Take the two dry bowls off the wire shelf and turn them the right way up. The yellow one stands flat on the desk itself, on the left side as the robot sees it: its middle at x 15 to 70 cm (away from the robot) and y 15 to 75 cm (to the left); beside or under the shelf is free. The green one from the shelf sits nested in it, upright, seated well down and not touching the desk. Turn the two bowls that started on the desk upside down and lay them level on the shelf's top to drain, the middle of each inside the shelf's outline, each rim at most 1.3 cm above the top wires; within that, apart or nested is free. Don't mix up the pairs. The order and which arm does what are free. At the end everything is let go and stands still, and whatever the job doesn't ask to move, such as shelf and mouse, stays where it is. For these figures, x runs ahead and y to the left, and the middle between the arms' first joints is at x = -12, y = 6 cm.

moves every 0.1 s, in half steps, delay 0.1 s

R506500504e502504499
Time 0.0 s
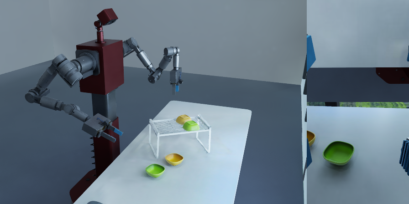C520 R456676612587538468466499406074e331638663 L541674787500600499465499406074e509644816

R516508514508500497500e510512498 L497502497
R536510528512496493500e519526495 L497502497
R556510543517494489500e530540489
R575510560521490488500e541550485
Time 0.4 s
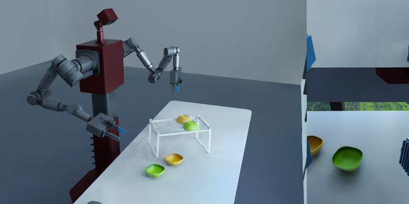C520 R461676615589536471468503405074e333641663 L541674787500600499465499406074e509644816

R589506574523486487500e553558483
R601498591527484486500e565562479
R610490605525478487500e577562472
R616482620522472485500e591562469
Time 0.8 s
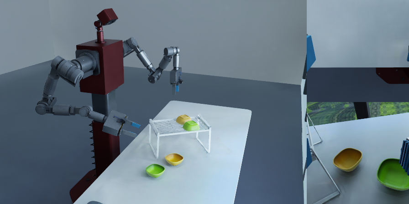C520 R480676632595530487479522405074e345653658 L541674787500600499465499406074e509644816

R614476633523470487500e600556466
R609472641518466491500e612550462
R599470643511464494500e620540461
R590470642505462496500e627528458
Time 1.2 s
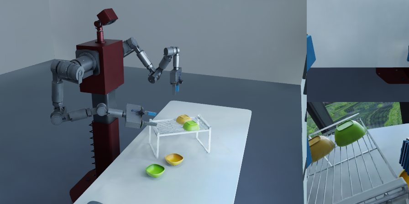C520 R504671660597521514505538407074e366666651 L541674787500600499465499406074e509644816

R578476640500462500500e631516457
R565484627492466503500e629502457
R555494610487468505500e625488459
R550502590481470505500e622476462
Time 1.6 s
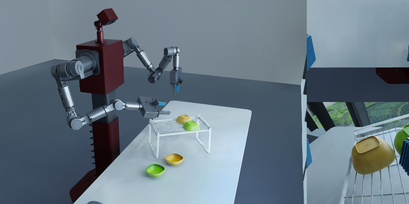C520 R521666691589521540531536412074e394669641 L541674787500600499465499406074e509644816

R546512568477476506500e614466463
R544518546475482507500e607456466
R545520524473488508500e597450469
R546518504473492508500e587446475
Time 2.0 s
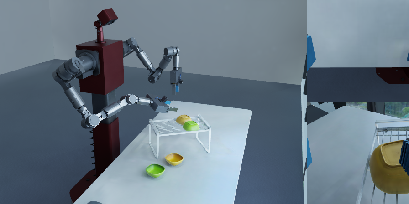C520 R532669706579533551546523414074e419662633 L541674787500600499465499406074e509644816

R545516488474496505500e573446478
R541512479476498504500e562450482
R537508474478500504500e548454487
R533504473484502504500e539462490
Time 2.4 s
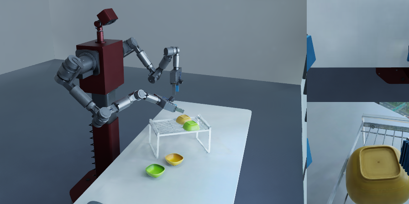C520 R542672704576547545549505413074e436650627 L541674787500600499465499406074e509644816

R522504479490504502500e525474493
R513500489494502500500e514484497
R503502497e504494501
hold
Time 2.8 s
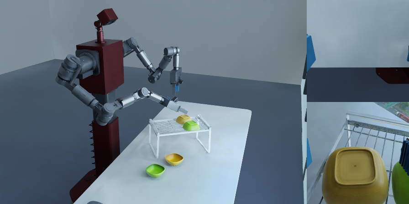C520 R546673700576551541548499412074e442644625 L541674787500600499465499406074e509644816

hold
hold
hold
R502510506 L500500500500500500460
R505520507 L500500500500500500460
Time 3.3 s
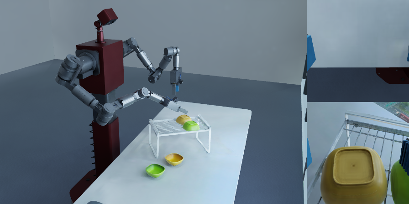C520 R547673699576552540548498412074e442644626 L541674787500600499465499406063e509644816

R505522507 L500500500500500500481
R505522507 L500500500500500500494e509488524
R506522506 Le511486530
R506522506
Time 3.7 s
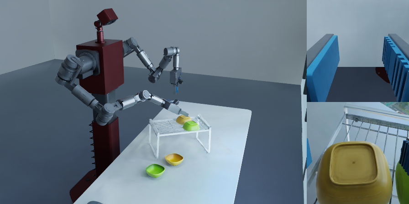C520 R548678701576552540547499412074e441645628 L540675787500600499465499406034e509643818

R505520507
R504516505
R506512504 Le510482535
R503510503 Le511480536
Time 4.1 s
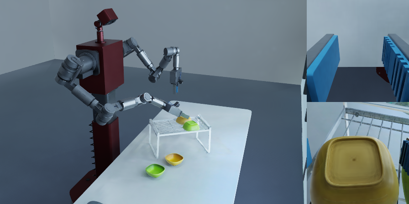C520 R549682701576552540547499412074e441646630 L540675787500600499465499406034e510643819

R501506502501498502460
R501502502501498502460
R501498502500500500460
R500502500500500500460
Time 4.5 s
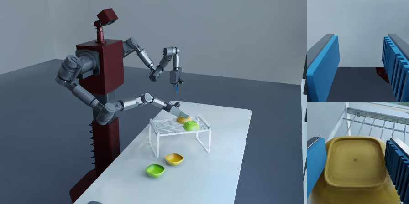C520 R550682702575551541549499413048e442646630 L540674787500600499465499406034e511641822

R500502500500500500460
R500502500500500500460
R500494500 L501494491492504496500
R500488500 L501488485487508492500
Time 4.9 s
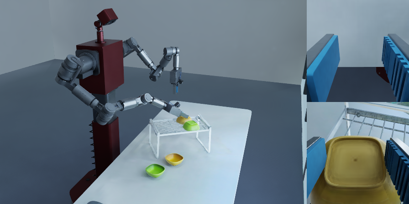C520 R550682702575551541549499413048e442645630 L540674787500600498464498407034e511641823

R500478500508502504490 L502482476481512490500
R500468500518504508490 L505474466476516487500e494500530
R500462500526504512490 L505468460474516486500e493500528
R498460501531504514490 L503464456473514484500
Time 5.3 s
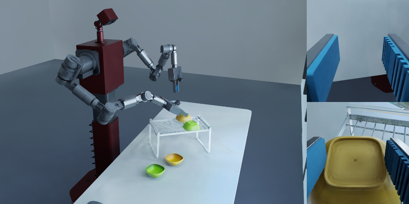C520 R549679703574552543547506412048e443644629 L541670781507599485456489411034e510641827

R498458501531504516490 L503464454474514486500
R500458500532504518490 L503464456474516486500
R500456500533506516490 L503464456474516486500
R498456501533506516490e497500492 L503464454474514486500
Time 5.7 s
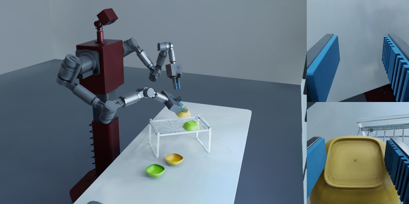C520 R549669703568549554541536416048e444640624 L542661771516591462442477422034e507644825

R496458501531504516490 L503464454474514486500
R496458501533504516490 L502464452473514484500e461528293
R496460501533506516490 L499462449471514485500e464504319
R496458499531506516490 L494460443469514490500e480494427
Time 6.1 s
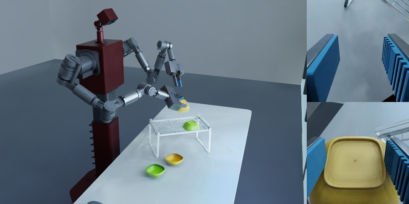C520 R548660703565542563532560427048e444640622 L543654761519579442429470436034e501649801

R494458500531504516490 L504462454474514486500
R496456499533504516490e494512506 L505462456474514486500
R496458499533506516490e491516512 L503462454474514486500
R494456500531506516490 L503462454474516486500e491512510
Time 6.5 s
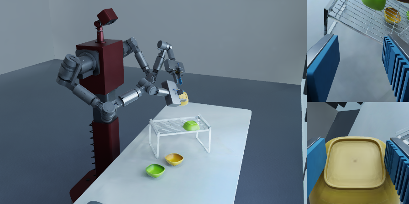C520 R547650702563533570521579443048e443641621 L544645751520564426420466450034e498649792

R492458501531504516490 L503462454474516486500e490512514
R492458501533504516490 L501464457474516486500
R491458499533506516490 L501462457474516486500
R491458499531506516490 L503462456474514486500
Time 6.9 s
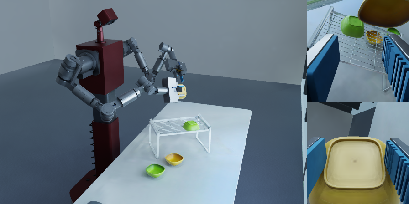C520 R545641703561524575509593464048e441643621 L544637741516546412411468468034e496651792

R489460500531504516490 L503462456474514486500
R487460498531504516490e486522514 L503462456474516486500e495506508
R487460498531506516490e485524516 L501460457474516486500e498508513
R487458498533506516490 L501462457474514486500
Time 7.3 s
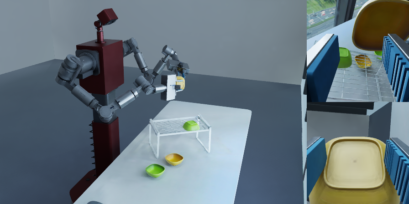C520 R542632703562513578495599488048e439647622 L545629731509525404405473484034e494652791

R485466499533504516490 L501466461474516486500
R487470498531504516490 L501470468474516488500
R491478499524504513490 L501478478480512490500e505504519
R494486500518504508490 L501486485485508493500e505506526
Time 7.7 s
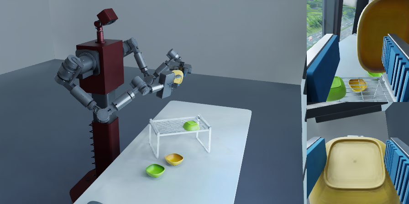C520 R539625703563503578484598509048e435650625 L545623724500509400402481499034e494652790

R497494499510502505490 L500494494494504496500
hold
hold
hold
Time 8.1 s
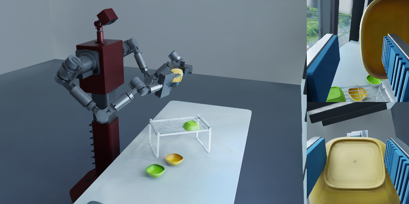C520 R538623703564499577481597517048e434652626 L545621722496502400401485503034e494653793

hold
L499500492
L496500484499500503500
L495502481
L498504482499498503500e491510512
L500504481e493512517
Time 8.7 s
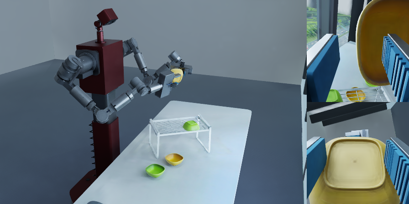C520 R538623703564499577481597517048e434652626 L545621718496501400401483504034e493653791

L498504482499498503500
L498502490
L499502492
L500502489e502504518
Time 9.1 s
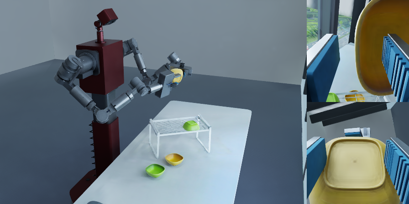C520 R538623703564499577481597518048e434652626 L544621715497500400402482503034e492654793

L500504489e504506524
L498504490
L498502494500500500467
L500500500500500500467
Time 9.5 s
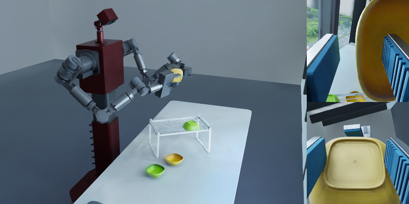C520 R538623703564499577481597518048e434652626 L544622713498500400402482502022e492655795

L500500500500500500491
hold
hold
hold
R500500500500500500524
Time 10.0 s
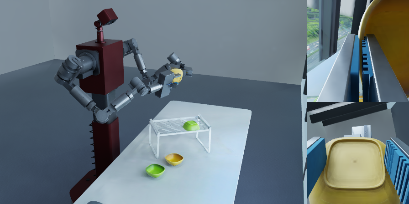C520 R538623703564499577481596518048e434652626 L545622713498500400402482502002e492655795

R500500500500500500524
R498500501500500500514
hold
hold
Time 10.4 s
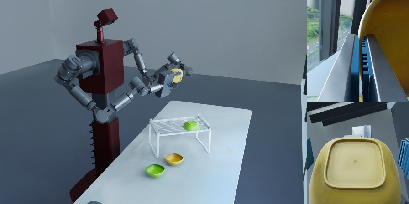C520 R538623703564499577481597518071e434652626 L545622713498500400402482502002e492655795

hold
R502496495 L500496506
R502492489 L498492513
R502488482 L498488518e509502524
R503488478 L499486520e510500528
R502490482 L498490518
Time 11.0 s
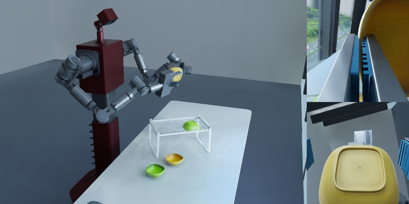C520 R538621700564499577481596518071e434651624 L544620716498500400402482502002e493655797

R502492487 L498492513
R500496494 L500496506
hold
hold
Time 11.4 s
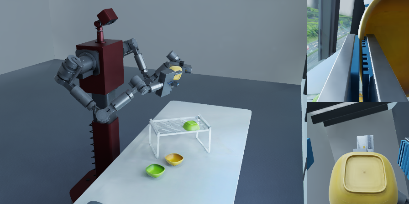C520 R539620698564498577481596518071e435651623 L544619718498500400402482502002e494655800

hold
L508530504508500505499e502500512
L526614518533494522499e504506539
L540714551562486541499e502508571
L540788605582480555499e501506596
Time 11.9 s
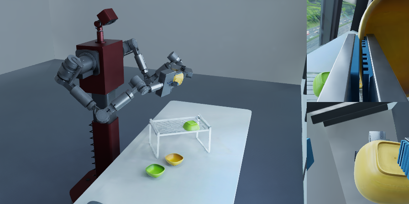C520 R539620698564499577481596518071e435651623 L547636721500517401405470495002e494656806

L527816669595472561499e499498609
L509680614557482533499e498498565
L495660640557480528499e497494561
L485708718581470541499e496486582
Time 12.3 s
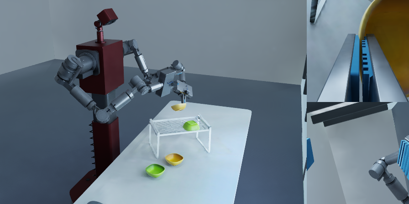C520 R539620698564499577481596518071e435651623 L552688749499567425424451457002e494656824

L476676728576472534499e496482576
L480594645547482517499e496488546
L493532556517494507499e498496518
L500506511
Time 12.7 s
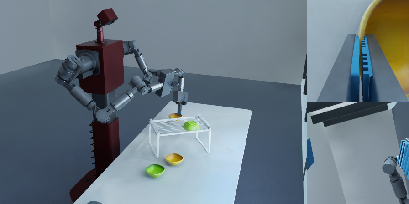C520 R539620698564499577481596518071e435651623 L548717786493591460443463426002e493653836

hold
hold
hold
R503510503492500496500e502498499
R510540509473502489500e507492495
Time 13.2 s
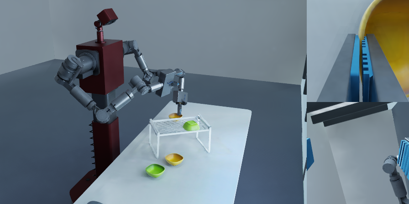C520 R539620698564499577481597517071e435650623 L548718786493592461443464426002e493653836

R517576511446502481500e512484491
R524606506424498472500e519478489
R529624492408496463500e521474488
R534630471398492458500e521470486
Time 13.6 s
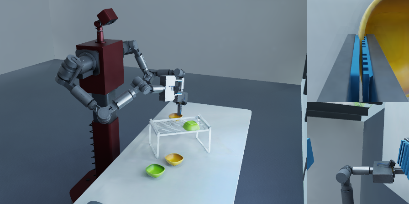C520 R543639699566522572499596471071e438647621 L548718786493592461443464426002e493653836

R535624451394486460500e523468487
R538610435395484462500e523468487
R535588428402482465500e519472489
R529564428415482471500e514476491
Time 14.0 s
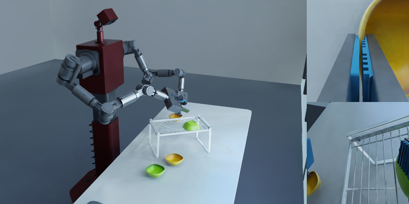C520 R550665688571550549529542414071e442640618 L548718786493592461443464426002e493653836

R523542441435486479500e510482492
R515522465462492488500e507490495
R506506487486496497500e502496499
hold
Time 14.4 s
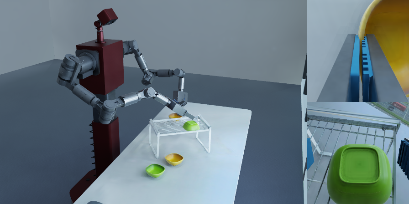C520 R555673678575558532540500408071e444637617 L548718786493592461443464426002e493653836

hold
hold
hold
R503510503 L500504500
R508520504 L502508499501502502499
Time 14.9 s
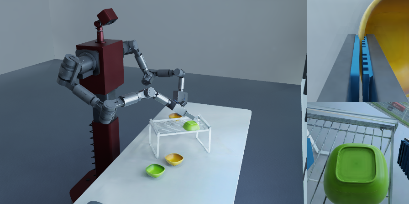C520 R555673677575558532540499408071e444637617 L548718786493592461443464426002e494653836

R510520503 L504510499501504504499
R508522504 L504510499
R508522504 L502510499499504503499
R508522504 L500510500
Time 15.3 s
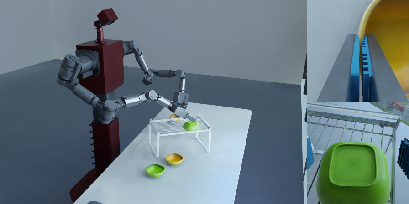C520 R557678677575558532540499408071e445638619 L549720787490592462442463427002e495652835

R506520504 L501508497
R506518504 L501508497
R505514502 L500506500
R503510503 L500506500
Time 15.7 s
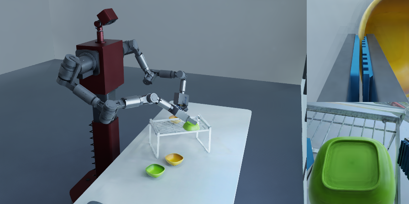C520 R559682678575558532540499408071e445638621 L549722786489591461442462428002e496652834

R501506504502500499460 L500504500500500500531
R501502502500500500460e502492493 L500500500500500500531
R500500500500500500460e504490492 L500500500500500500512
R499500498500500500460
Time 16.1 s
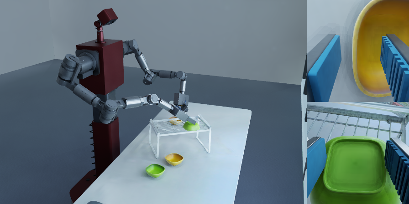C520 R559682679575557533540500408048e445638622 L549722786489591461442462428032e496652834

R500500500500500500460
R499502498
R500494500 L500484500
R501484502 L500470500
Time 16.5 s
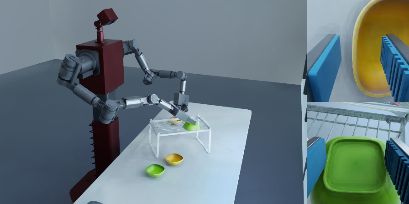C520 R559682679575557533540500408048e445638621 L549722786489591461442462428032e496652834

R498472501508502504490 L501446497494502496500
R498460501517502507490 L500426494487504492500
R498454501526502512490 L500412489481506488500
R498450501533504516490 L499406485476506485500
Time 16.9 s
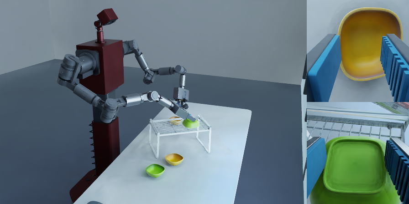C520 R558676679573557537539509408048e447635619 L549709785492589455438460432032e495651838

R499446503535504515490 L500404481473506484500
R497446503533504514490 L500404477475508484500
R496446506533504516490 L500404470475508484500
R496448506533502516490 L498406467473506484500
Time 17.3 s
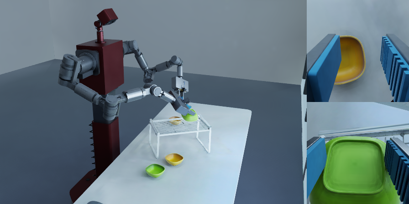C520 R558665680568555550534537413048e448629614 L549688780499579439430456444032e493651842

R494446506533502516490 L498408460473506484500
R493446509535504515490 L499408456473508484500
R493448509535504515490 L497412452473508484500
R491448510533504516490 L499414449475508484500
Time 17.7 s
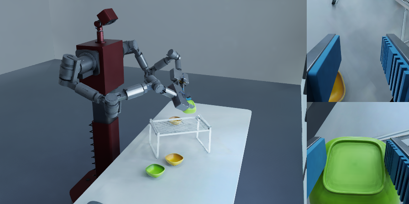C520 R556655682563549560528558424048e449627613 L549670772504567426422455456032e492651841

R489446510533504516490e500514511 L499416443475508484500
R490448512533502514490e499520515 L499416439473506484500
R488448515533502516490 L498420437473506484500
R485448516533504516490 L498422435475508484500
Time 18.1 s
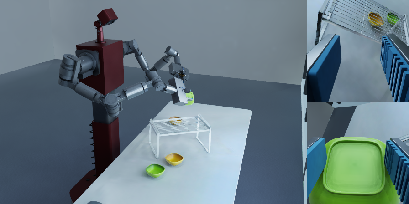C520 R554643683560539570519578440048e449628614 L548652760507550414415458469032e494652836

R483446519533504516490 L498424430475508484500
R482446521535502515490e496520512 L498426429473508484500
R480448520533502514490e493526515 L497430427473508484500
R477448525533502516490 L495432423473508484500
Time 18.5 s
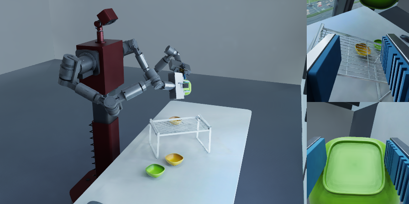C520 R551631687558526577507593463048e448631614 L548635745507531405409464482032e496653827

R475448526533504516490 L495436421474508486500
R474448529533504514490 L497436420474506486500
R473456531533502514490 L498446429473506484500
R473462527533502516490 L496454437473508484500
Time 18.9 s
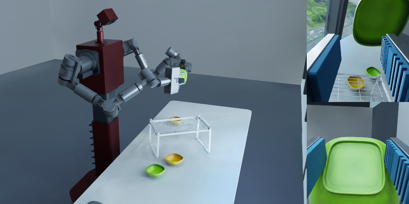C520 R544618695556511582494599491048e445636616 L547619726503508400403475495032e497654813

R482474519526502512490e485532524 L497470456481506488500
R486484514518502508490e488530526 L498478471485504493500
R492492507510502505490 L499490485492502496500
hold
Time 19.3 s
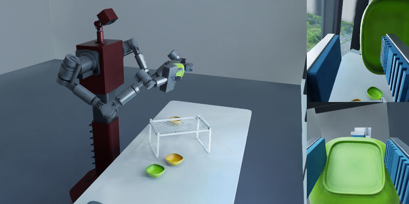C520 R540613698557502582486599508048e442642620 L547613718499495400402483502032e497654805

hold
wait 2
L499498492
L496496484
L496496482501500497500
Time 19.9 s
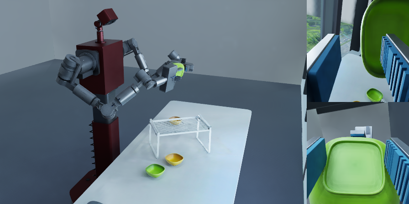C520 R540613698557501582485599509048e442642620 L547613716499494400402483502032e497654804

L498498482501498496500
L500500481
L500500481
L498500490
